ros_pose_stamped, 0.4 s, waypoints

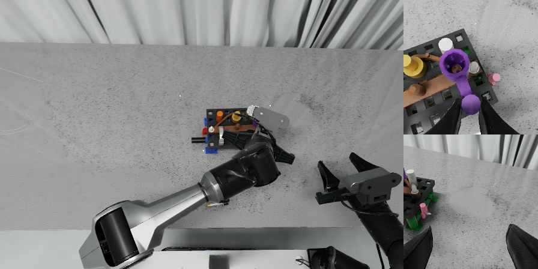R 227 -261 160, 90 20 -38, 26 -96 11, 67. L 303 -91 116, 59 -22 -78, -35 -94 -1, 16. Camera 61 52 740, 37 0 -93, 2 -100 0
right_pose: {position: {x: 0.2272, y: -0.2609, z: 0.1602}, orientation: {x: -0.820, y: -0.137, z: -0.555, w: 0.028}}
right_gripper: {position: 0.0668}
left_pose: {position: {x: 0.3032, y: -0.0910, z: 0.1162}, orientation: {x: 0.927, y: -0.171, z: 0.329, w: 0.058}}
left_gripper: {position: 0.0161}

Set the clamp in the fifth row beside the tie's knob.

right_pose: {position: {x: 0.2272, y: -0.2610, z: 0.1602}, orientation: {x: -0.820, y: -0.136, z: -0.556, w: 0.027}}
right_gripper: {position: 0.0671}
left_pose: {position: {x: 0.3032, y: -0.0908, z: 0.1123}, orientation: {x: 0.927, y: -0.170, z: 0.329, w: 0.059}}
left_gripper: {position: 0.0000}
